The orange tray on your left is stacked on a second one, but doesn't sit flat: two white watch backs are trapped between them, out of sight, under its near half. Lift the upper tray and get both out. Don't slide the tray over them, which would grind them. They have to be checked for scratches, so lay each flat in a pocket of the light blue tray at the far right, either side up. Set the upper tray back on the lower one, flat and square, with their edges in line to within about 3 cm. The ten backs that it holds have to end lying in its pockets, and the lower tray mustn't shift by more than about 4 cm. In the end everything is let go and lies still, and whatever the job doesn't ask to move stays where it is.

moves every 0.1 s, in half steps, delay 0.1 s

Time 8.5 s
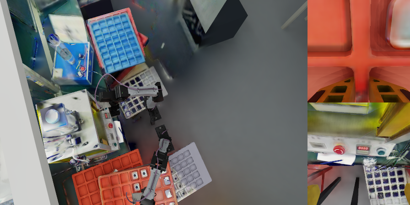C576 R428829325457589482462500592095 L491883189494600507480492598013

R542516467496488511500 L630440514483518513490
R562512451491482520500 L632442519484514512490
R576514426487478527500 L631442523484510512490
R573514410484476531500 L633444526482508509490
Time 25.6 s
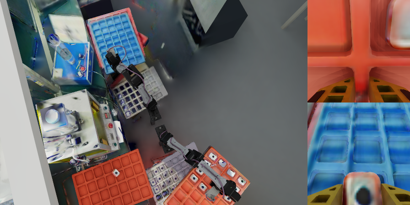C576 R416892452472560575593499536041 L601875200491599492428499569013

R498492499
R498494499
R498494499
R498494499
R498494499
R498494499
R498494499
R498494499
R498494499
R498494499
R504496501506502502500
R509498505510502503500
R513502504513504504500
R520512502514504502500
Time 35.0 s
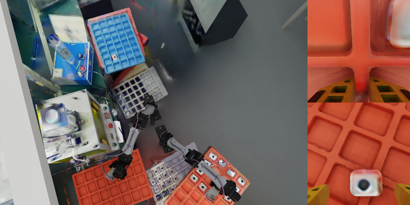C576 R432882219457579456429501571073 L601875200491599492428499569013

hold
hold
hold
hold
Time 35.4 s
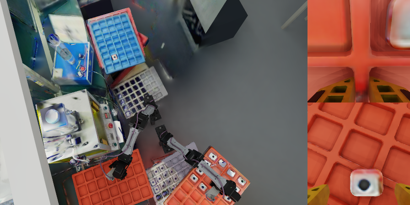C576 R432883219457579456429501570073 L601875200491599492428499569013

hold
R496506499
R494514498499500502500
R490528499499500504500
R487542502
R488550505501502504500
R491554508
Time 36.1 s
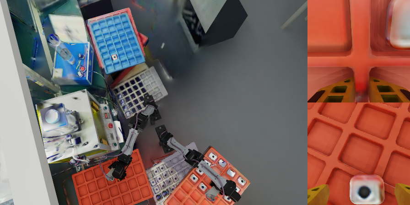C576 R430885218456577454429502570073 L601875200491599492428499569013

R496548507
R498540508
R498532508
R497528510
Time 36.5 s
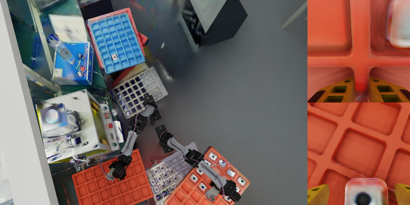C576 R430891217456577454429501570073 L601875200491599492428499569013

R498522512
R500520515
R501520515506502500500
R501520515506502500500
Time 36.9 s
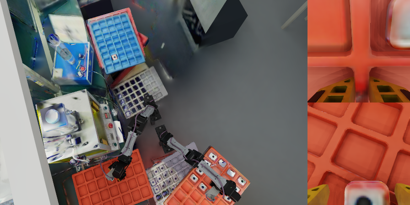C576 R429891217455576453429502570073 L601875200491599492428499569013

R501520515506502500500
R502516513
R499510510
R499504504
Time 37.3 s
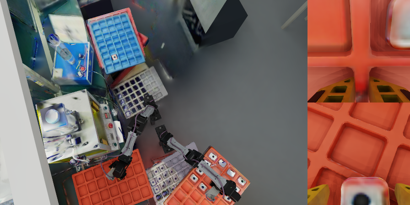C576 R429893218456577455429501571073 L601875200491599492428499569013

hold
hold
hold
hold
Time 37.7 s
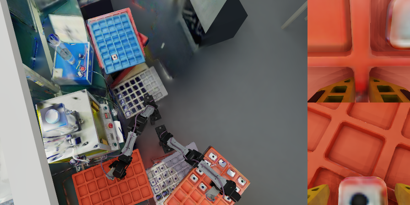C576 R429894219455577455430500571073 L601875200491599492428499569013

R502500501500500500495
R502500501500500500495
R502500501500500500490
R500500500500500500490
R500498500500500500490
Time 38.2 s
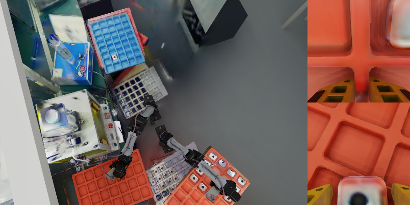C576 R429894219455577456430500571063 L601875200491599492428499569013

R500498500500500500490
R501498498500500500490
R500498500500500500490
R500498500500500500490
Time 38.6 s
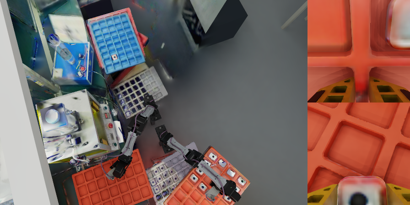C576 R429894219455577456430500571051 L601875200491599492428499569013

R500498500500500500495
R500498500500500500495
R500498500500500500495
R500498500500500500505
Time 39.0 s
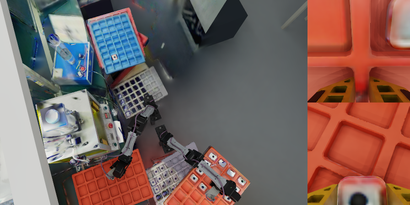C576 R429894219455577456430500571051 L601875200491599492428499569013

R501486498497500501500
R499476497495500503500
R499450496491500503500 L496500501500502500490
R498422493486500506500 L491500501500504500490
R510396507482504509500 L478500503500510500490
R523372520478508510500 L464500507500516500490
R555382559485520508500 L446490510498526499490
R584406586491530503500 L434476504496532494490
R608440610499538497500 L411468497492542493490
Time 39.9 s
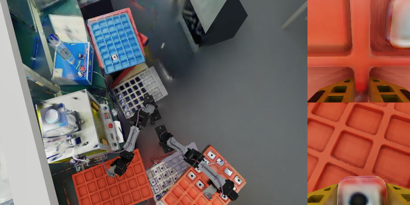C576 R433882224450573454433500574051 L596879203486599496432493573013

R611460626504542495500 L395472494492548493490
R593468643504550495500 L375480491494552494490
R577470659504556495500 L363486490493554496490
R552470674501560496500 L354490483493550496490
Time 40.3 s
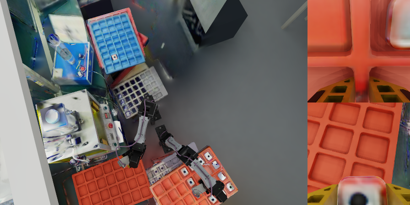C576 R452877242445576465445499584051 L578876203486599498450495587013

R532474682501562496500 L354492478493546496490
R504478690501560498500 L353494474493538496490
R487484691501560498500 L354496472492532498490
R469488690500556500500 L354498472494524498490
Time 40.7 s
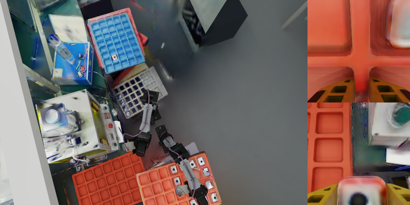C576 R457874267441578481469499595051 L554876200488599500474496596013

R455490687502554501500 L345496467493522502490
R450490682502550501500 L333494463492520506490
R452492676502546501500 L322494464491518510490
R455494673502542501500 L317494467489514513490
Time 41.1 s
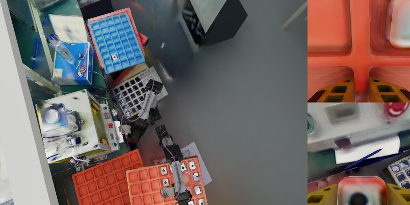C576 R450873296438578498498501600051 L533877196493600503484496599013

R461498668504538499500 L323496469489506513490
R465502661504534495500 L340498476493494508490
R468504653504528493500 L349500475496488507490
R468504647502526494500 L350504475496482505490
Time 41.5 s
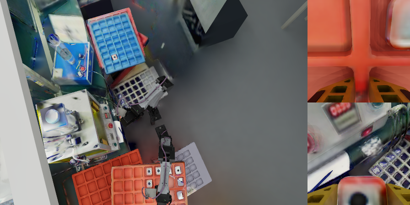C576 R441872326439578517528500596051 L505876192489599501495499600013

R464502638499522496500 L345512480498480506490
R460500632496518499500 L347516493499476504490
R456500631497518503500 L349514500499474504490
R452500632496518505500 L362512506497472503490
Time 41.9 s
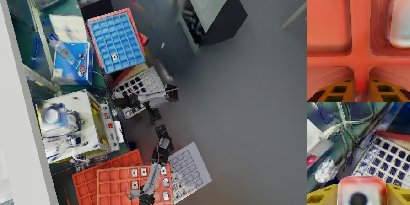C576 R437874354450580533552497585051 L480877191488599500491499600013

R449494633498518508500 L369510509497470503490
R445484638498520512500 L386510514495470503490
R439472644501524517500 L396510517496470501490
R439470651502526520500 L410510519496472501490
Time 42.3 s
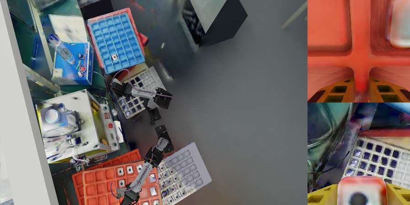C576 R434879378462584540568496573051 L460878195488599499482499598013

R444472656503528518500 L416510519496474501490
R451476661505532516500 L431510518496476501490
R456476662506534514500 L438508516494478500490
R461484655506534514500 L450506511493480502490
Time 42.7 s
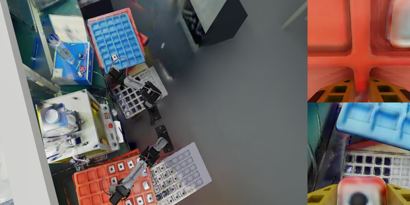C576 R429880404470583546582497557051 L448879201488599498473499596013

R468490647506534513500 L456506507493484502490
R475506624505532512500 L466506500493488502490
R480518607505528510500 L473506493493490502490
R487528580505522510500 L478506489493492502490
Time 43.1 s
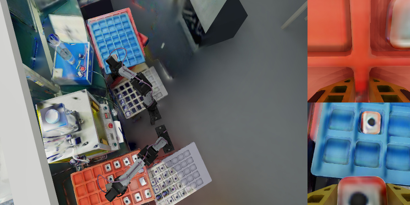C576 R426883426477583551590498543051 L444879205489599498468498595013

R488532563507518511500 L481504488493494502490
R489518547507514511500 L481504486493498502490
R486504537509510511500 L483504488493498502490
R486488529509508511500 L483504488493500502490
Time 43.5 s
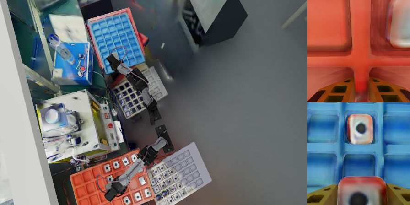C576 R426892433482584552593498536051 L443879204489599497465499594013

R486480523510506509500 L484504491493500502490
R488478519508504509500 L486504491493500502490
R491480516506504508500 L488502492495500503490
R491482516504504508500 L494500492
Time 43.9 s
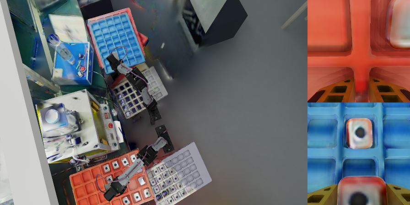C576 R425892434481582553594499535051 L442880204489599496466500594013

R491482514504504508500 L497500495
R491484514504504506500
R493490508
R497496503
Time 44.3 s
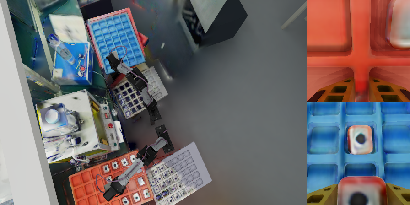C576 R424890436480581555594501533051 L441880203489599495465501594013

hold
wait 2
R497506501500498500500 L502506501
R495512503501498503500 L502512501
R495520503 L502530501
